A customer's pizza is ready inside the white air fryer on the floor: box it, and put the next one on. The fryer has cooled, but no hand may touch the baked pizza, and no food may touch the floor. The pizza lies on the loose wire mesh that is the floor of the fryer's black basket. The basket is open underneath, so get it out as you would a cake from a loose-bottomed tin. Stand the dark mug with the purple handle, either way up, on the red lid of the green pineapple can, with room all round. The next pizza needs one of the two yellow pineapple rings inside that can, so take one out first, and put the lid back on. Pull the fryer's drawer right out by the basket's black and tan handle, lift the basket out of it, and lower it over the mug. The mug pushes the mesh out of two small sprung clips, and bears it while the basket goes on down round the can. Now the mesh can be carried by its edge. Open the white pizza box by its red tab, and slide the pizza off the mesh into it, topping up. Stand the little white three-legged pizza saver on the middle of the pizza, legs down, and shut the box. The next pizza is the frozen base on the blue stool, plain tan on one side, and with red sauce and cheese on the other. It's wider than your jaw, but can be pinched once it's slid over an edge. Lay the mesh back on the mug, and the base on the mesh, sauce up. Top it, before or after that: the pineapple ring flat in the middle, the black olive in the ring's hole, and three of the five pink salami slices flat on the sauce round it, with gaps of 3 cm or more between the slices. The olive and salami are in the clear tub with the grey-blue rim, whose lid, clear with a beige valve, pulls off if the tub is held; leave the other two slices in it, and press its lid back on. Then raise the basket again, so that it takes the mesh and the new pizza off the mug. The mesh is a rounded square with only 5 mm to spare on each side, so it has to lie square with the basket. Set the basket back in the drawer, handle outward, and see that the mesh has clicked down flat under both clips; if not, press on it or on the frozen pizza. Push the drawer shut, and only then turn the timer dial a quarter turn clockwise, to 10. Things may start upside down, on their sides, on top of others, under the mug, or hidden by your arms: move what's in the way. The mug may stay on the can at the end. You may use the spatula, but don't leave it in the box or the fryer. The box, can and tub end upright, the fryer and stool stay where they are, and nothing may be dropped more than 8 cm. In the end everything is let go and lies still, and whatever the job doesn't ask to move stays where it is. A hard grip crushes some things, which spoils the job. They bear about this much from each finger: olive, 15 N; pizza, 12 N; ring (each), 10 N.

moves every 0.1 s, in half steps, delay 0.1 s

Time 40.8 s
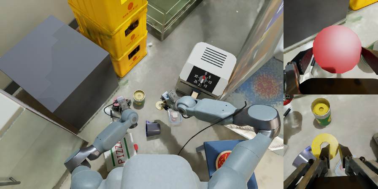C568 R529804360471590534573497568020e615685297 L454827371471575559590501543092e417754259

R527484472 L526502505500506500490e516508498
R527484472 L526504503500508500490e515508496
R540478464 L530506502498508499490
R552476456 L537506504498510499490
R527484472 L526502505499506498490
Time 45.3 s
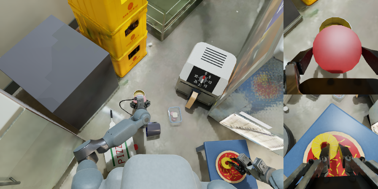C568 R616786271469589532568498573019e623663179 L490830376495577564599498511092e426753270

R513502486
R511502487
R511502487
R510502485
R507502490
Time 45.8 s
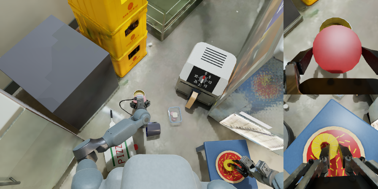C568 R618787269469589532568497573019e623663178 L489830376495577564599498511092e425752271

R503502495
hold
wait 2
R514518498 L497502518502500501490
R529534498 L495504535507500502490
R531536500 L497504542511500501490
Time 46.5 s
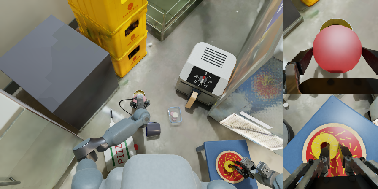C568 R620789267468589532568498573019e623663179 L489830378494576565599498511092e425751272

R525530501 L499506540508500500490
R513524501 L497508532506500500490
R507520502 L497508528506500500490
R501512502 L502514514
R501504504 L504516505
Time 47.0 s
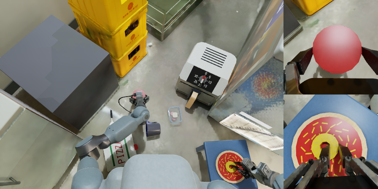C568 R624796267469590532568498573019e627666183 L488832387494571570599498511092e428751275

R501500504502500499509 L504510505
R501500502502500499509 L503504510
R501500502500500500507e504494505 L503500512
Re504494507 L503500512
R502480501 L502504508494502500490
